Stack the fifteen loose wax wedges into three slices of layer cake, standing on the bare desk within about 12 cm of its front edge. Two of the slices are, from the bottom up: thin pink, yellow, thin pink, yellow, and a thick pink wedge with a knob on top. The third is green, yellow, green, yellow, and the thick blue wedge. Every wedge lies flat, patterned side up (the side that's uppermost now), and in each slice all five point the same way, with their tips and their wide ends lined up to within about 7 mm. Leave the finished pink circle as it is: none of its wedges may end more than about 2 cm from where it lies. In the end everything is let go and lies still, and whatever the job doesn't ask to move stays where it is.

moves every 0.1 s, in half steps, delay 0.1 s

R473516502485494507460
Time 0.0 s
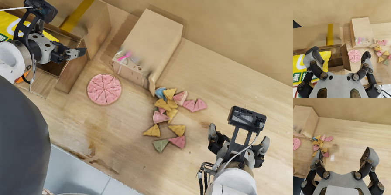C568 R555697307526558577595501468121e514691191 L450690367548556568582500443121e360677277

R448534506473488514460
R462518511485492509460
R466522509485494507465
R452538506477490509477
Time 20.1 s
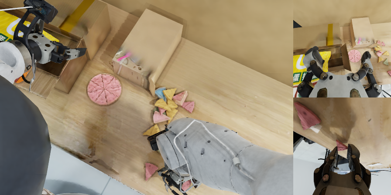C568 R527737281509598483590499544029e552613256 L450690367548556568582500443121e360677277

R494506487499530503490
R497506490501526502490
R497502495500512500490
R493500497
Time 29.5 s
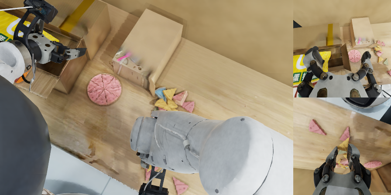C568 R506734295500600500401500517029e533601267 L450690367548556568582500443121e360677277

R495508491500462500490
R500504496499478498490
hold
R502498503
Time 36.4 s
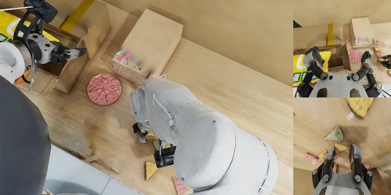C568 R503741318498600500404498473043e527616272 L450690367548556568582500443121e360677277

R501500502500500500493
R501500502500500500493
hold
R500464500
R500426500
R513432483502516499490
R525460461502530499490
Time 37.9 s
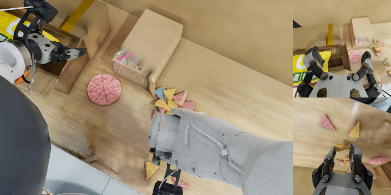C568 R516730295500600501403500526043e548604258 L450690367548556568582500443121e360677277

R513510457499536503490
R512510462499534503490
R506506475498520501490
R505506481498520501490
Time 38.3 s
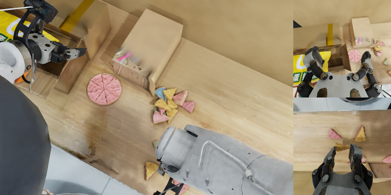C568 R519731288500600500412500547043e556607251 L450690367548556568582500443121e360677277

R506506480500526500490e508500490
R505506478500522500490e504494495
R507504484500518500490
R506504487500520500490
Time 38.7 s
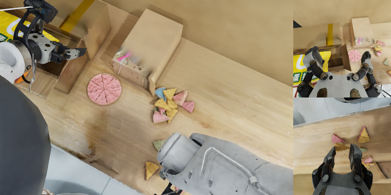C568 R521733284500600501421500561043e558608249 L450690367548556568582500443121e360677277

R505506485500522500490
R502508485498526501490e502504496
R503510486498530501490e502504499
R505508492500520500490
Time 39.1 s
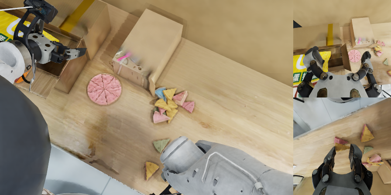C568 R522734282500600501433499574043e559610247 L450690367548556568582500443121e360677277

R501504495500508500490
hold
hold
hold
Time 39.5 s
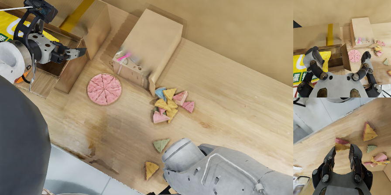C568 R522735282500600501438499578043e560610247 L450690367548556568582500443121e360677277

R498506497
R497510495
R498508497
R502510499
R503514501
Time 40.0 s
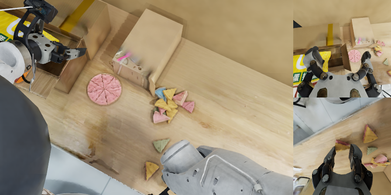C568 R521736281499600500438499578043e560611248 L450690367548556568582500443121e360677277

R503514501e489500513
R503510501e489498513
R504504500
R504502502
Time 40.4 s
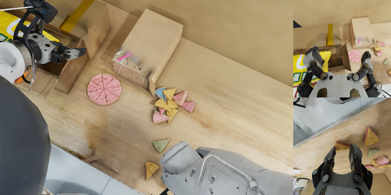C568 R521738280500600500438499578043e558612249 L450690367548556568582500443121e360677277

hold
hold
hold
R503500501500500500514
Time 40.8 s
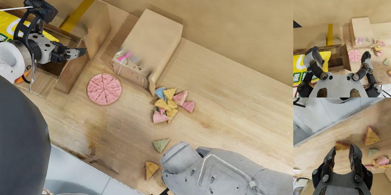C568 R521738281500600500438499578043e558612249 L450690367548556568582500443121e360677277

R502500499500500500514
R501498502502500499510
hold
hold
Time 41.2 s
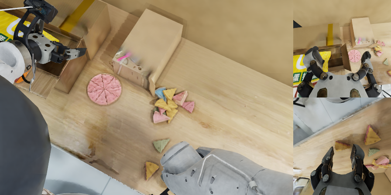C568 R522738281500600501438499578055e558612249 L450690367548556568582500443121e360677277

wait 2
R500488500
R500476500
R489472528500508500486
R477472554500518500486
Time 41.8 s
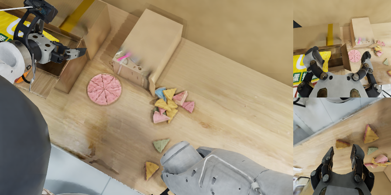C568 R521736281500600500439500579053e558610249 L450690367548556568582500443121e360677277

R475478560502518499491
R473492559500518500500
R471500560500522500500
R472502562502522499500e461508540
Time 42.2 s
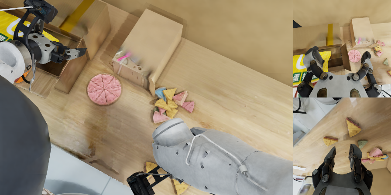C568 R516732292500600500451500587042e554610254 L450690367548556568582500443121e360677277

R483502534500510500500e472498527
R490506530500510500500
R492508529500516500500
R488508531502516499500
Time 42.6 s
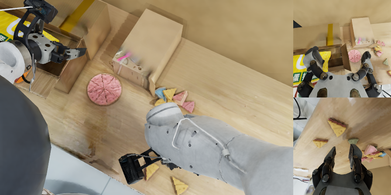C568 R513733300500600500461500592042e549612259 L450690367548556568582500443121e360677277

R487508524500514500500
R490506518500510500500
R492506514500510500500
R494508513500512500500
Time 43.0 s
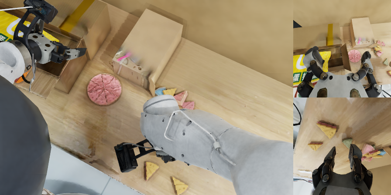C568 R511734304500600500470500595042e546614261 L450690367548556568582500443121e360677277

R494508513500514500500
R494508513500514500500e486506511
R494510513500514500500e486506511
R498508508499508498500
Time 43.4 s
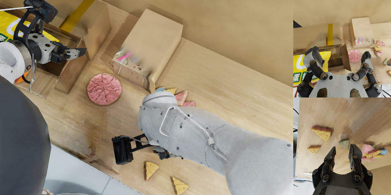C568 R509735307500600500480500598042e544616263 L450690367548556568582500443121e360677277

R499504503
hold
hold
hold
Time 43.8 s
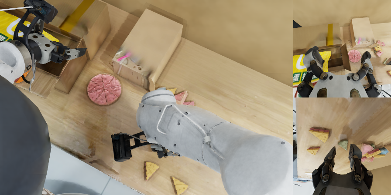C568 R509736307500600500482500598042e543616264 L450690367548556568582500443121e360677277

R502508499
R500512500
R499512498
R500512500
R500516500
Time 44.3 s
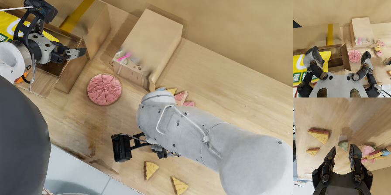C568 R509737307501600500483500598042e543617264 L450690367548556568582500443121e360677277

R500514500
R500512500
R501512502
R500508500501500502479
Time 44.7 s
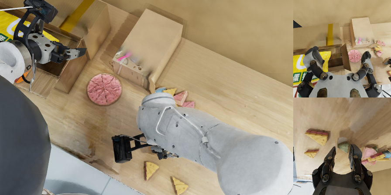C568 R509740307501600500483500598042e542619264 L450690367548556568582500443121e360677277

R500504500501500502479
R500500500500500500487
R499500498500500500492
R499500498500500500492
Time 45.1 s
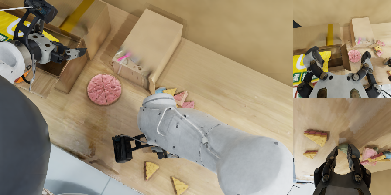C568 R509741307500600500483500598029e542620264 L450690367548556568582500443121e360677277

R499500498500500500492
R500494500
R499488498
R487482498500514500490
R475478497500530500490
R461482498501534502490
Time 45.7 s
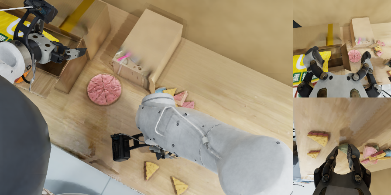C568 R508738307500600500491500600029e542619264 L450690367548556568582500443121e360677277

R456488497501534502490
R455492492500534500490
R456496489500534500490
R458498493501534502490e500524500
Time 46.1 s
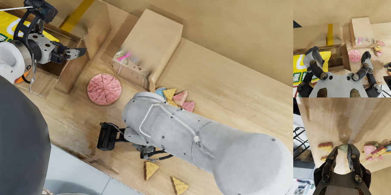C568 R500736306501600500518499598029e541619265 L450690367548556568582500443121e360677277

R460498492499534503490e502528499
R460500492498536504490
R464502494498534501490
R466502495500534500490
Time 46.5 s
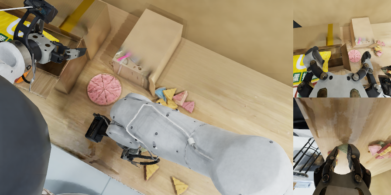C568 R493736305500600500543500590029e540623266 L450690367548556568582500443121e360677277

R469502495501536502490
R471504494499536503490
R473504493498534501490
R475504497500536500490e500534496
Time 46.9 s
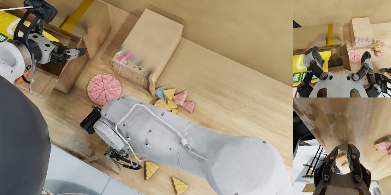C568 R488736304500600500565500576029e539627266 L450690367548556568582500443121e360677277

R477504497501534502490e503534493
R485504498499520503490
R490504499498520501490
R488504500500532500490
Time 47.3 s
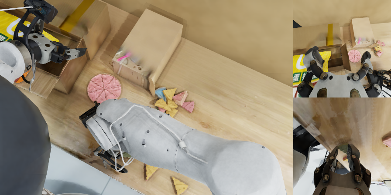C568 R484737303500600500579500561029e539632266 L450690367548556568582500443121e360677277

R488502500501520502490
R488502500501520502490
R491504501500532500490
R489506497499536503490
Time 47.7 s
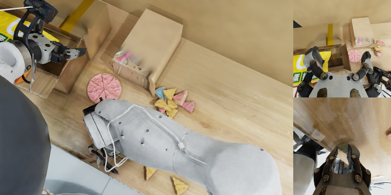C568 R483737303500600500590500544029e539634265 L450690367548556568582500443121e360677277

R491508501501536502490
R496506500500522500490
R496502500
Re504510495
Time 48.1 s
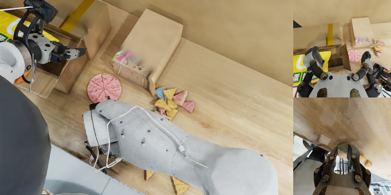C568 R481738302500600500596500526029e539638264 L450690367548556568582500443121e360677277

Re504508495
hold
hold
hold
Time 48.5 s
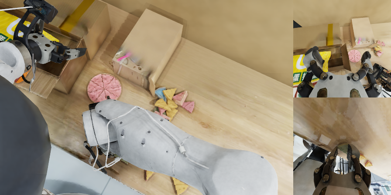C568 R481738302500600500596500526029e539639264 L450690367548556568582500443121e360677277

R501506502
R501510502
R500510500
R500510500
R498506501501498502514
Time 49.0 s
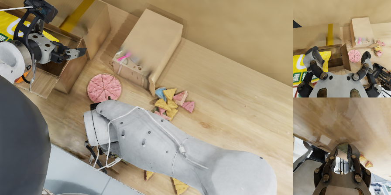C568 R481740303500600500597500526029e539640264 L450690367548556568582500443121e360677277

R500504500501498502512
R500502500500500500509
hold
hold
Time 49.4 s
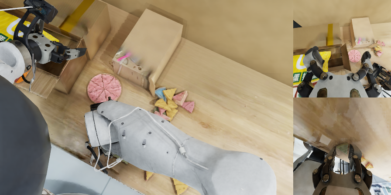C568 R481740303499600500597501526040e539640264 L450690367548556568582500443121e360677277

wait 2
R500488500
R500474500
R514468512503494501500
R531468523504490500500
R545474531504490500500
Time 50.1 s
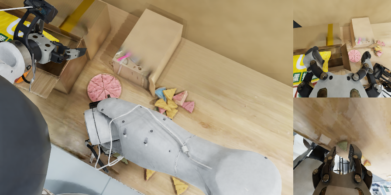C568 R483736304499600500596501529040e540638263 L450690367548556568582500443121e360677277

R547478530504490500500
R550482533504492500500
R549484534503494501500
R551484534503494501500
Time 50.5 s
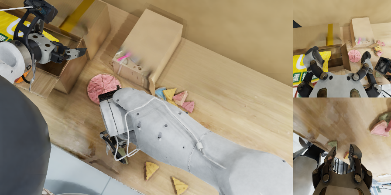C568 R491732309498600502593501536040e544633262 L450690367548556568582500443121e360677277

R551484534504492500500
R551486534503492498500
R550486533503492498500e514500489
R551488534504492500500e516502488
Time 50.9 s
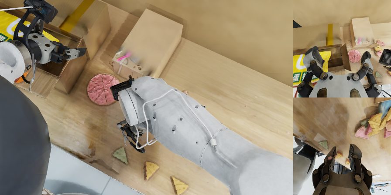C568 R500729316498600504591500542040e547630260 L450690367548556568582500443121e360677277

R546490533504492502500
R548492532504490502500
R549490534505490501500
R551494534504490500500
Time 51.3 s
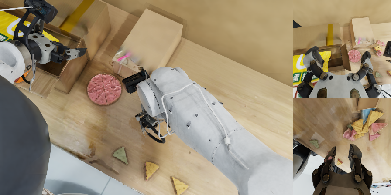C568 R509728322496600506587501549040e549630259 L450690367548556568582500443121e360677277

R549496534504488500500
R550500535505488501500
R549502534504488502500
R552506532504486502500
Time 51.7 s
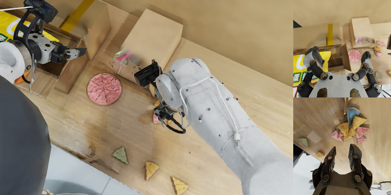C568 R518727329493599508582501557040e549630258 L450690367548556568582500443121e360677277

R549510531505484501500e497520499
R545516528505484501500e494524501
R536518525505486504500
R523510514501492502500
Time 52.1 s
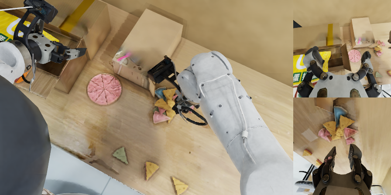C568 R528729335491599511575500567040e549633259 L450690367548556568582500443121e360677277

R519510512501490502500
R516512514504486502500
R518510510503490501500
R510512505501492502500
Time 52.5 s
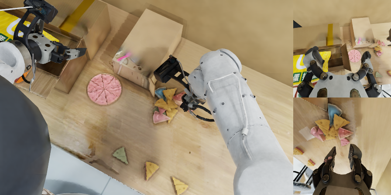C568 R531731338488599512569500572040e547635260 L450690367548556568582500443121e360677277

R508514505501494502500
R505516501501494502500
R505514501
R505514501500494500500
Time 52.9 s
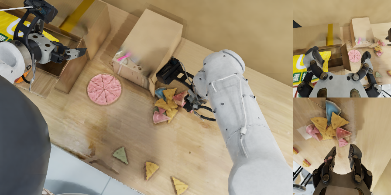C568 R533734338486598512566500575040e545636260 L450690367548556568582500443121e360677277

R504514502501494502500
R501510502
R502504499
hold
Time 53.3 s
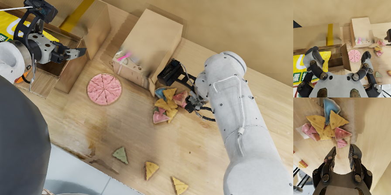C568 R534736339485598512564500577040e544638261 L450690367548556568582500443121e360677277

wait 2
R500506500
R499512503
R498512501
R498512501
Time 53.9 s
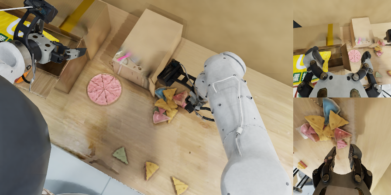C568 R533737339485598512563500577040e543639261 L450690367548556568582500443121e360677277

R499514503
R498514501
R497512499
R500510500
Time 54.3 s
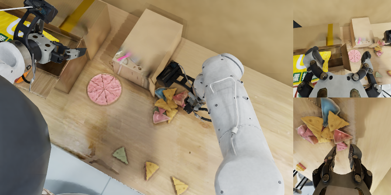C568 R533739340485598512564500577040e541640262 L450690367548556568582500443121e360677277

R500508500499500498480
R500504500501500497480
R500500500500500500487
R501500497500500500492
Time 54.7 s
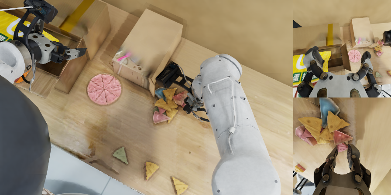C568 R533740340486598512563500577029e540641262 L450690367548556568582500443121e360677277

R500500500500500500492
R500500500500500500492
hold
R502498496
R505496492
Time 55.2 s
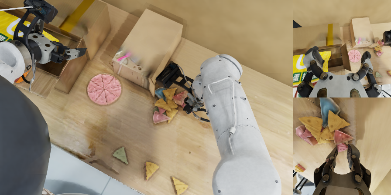C568 R533740339486598512563500577029e541641262 L450690367548556568582500443121e360677277

R507492489
R508490486
R510488482
R512486481
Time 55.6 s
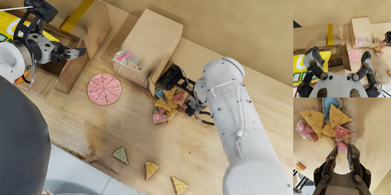C568 R534739337486598512564500577029e545639260 L450690367548556568582500443121e360677277

R507460489
R502434496
R495442477503506501490
R492464449503512501490
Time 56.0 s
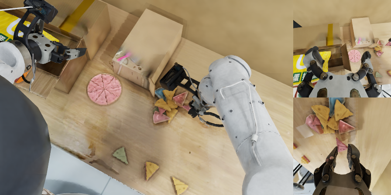C568 R535731334486598512565499576029e551634256 L450690367548556568582500443121e360677277

R489482432498512501490
R488486430498512501490
R488492427500512500490e544502438
R488496427498512501490e539508437
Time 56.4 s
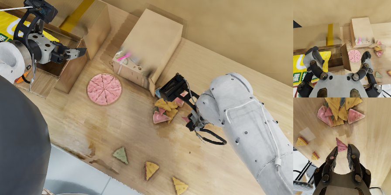C568 R534728321488598514572499570029e561629246 L450690367548556568582500443121e360677277

R484498428499512503490
R484500428501514502490
R487502426501514502490
R490504426498516501490
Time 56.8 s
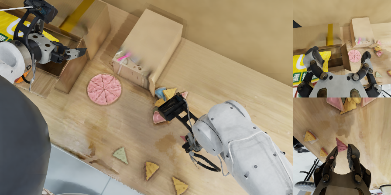C568 R532728307489598516579499562029e568630233 L450690367548556568582500443121e360677277

R488506427498518501490
R487508426500518500490
R487510428501518502490e515518440
R489510439499518503490e510520447
